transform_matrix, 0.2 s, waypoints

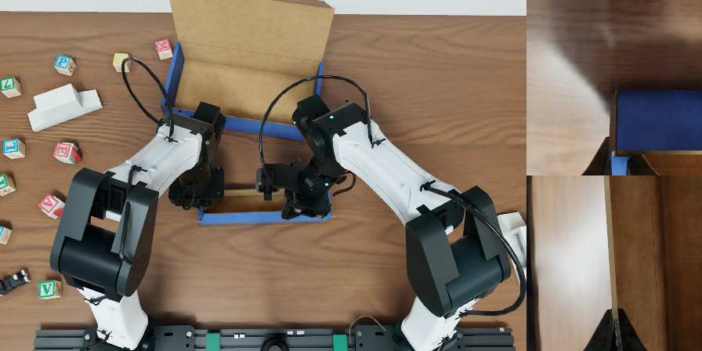R 233 -24 107, -38 41 -83, 91 2 -41, 3. L 271 146 29, -21 -1 -98, 4 -100 0, 8. Camera 40 41 903, 32 -2 -95, 0 -100 2
right matrix: 0.153 0.911 -0.383 0.233 0.912 0.019 0.410 -0.024 0.381 -0.412 -0.828 0.107; gripper: 0.003
left matrix: 0.977 0.040 -0.209 0.271 0.038 -0.999 -0.011 0.146 -0.209 0.002 -0.978 0.029; gripper: 0.008

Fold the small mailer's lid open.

right matrix: 0.167 0.904 -0.393 0.195 0.920 0.000 0.391 -0.028 0.353 -0.427 -0.832 0.085; gripper: 0.000
left matrix: 0.979 0.028 -0.202 0.271 0.027 -1.000 -0.008 0.147 -0.202 0.002 -0.979 0.028; gripper: 0.000
